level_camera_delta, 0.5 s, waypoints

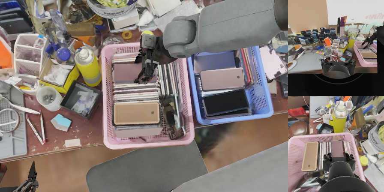R -28 1003 358, -41 91 0, 2 0 100, 67. L -337 859 49, -6 57 82, 100 0 7, 89. Camera 1090, 0 96 27, 100 0 0

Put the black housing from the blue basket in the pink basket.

R500500499500500500512
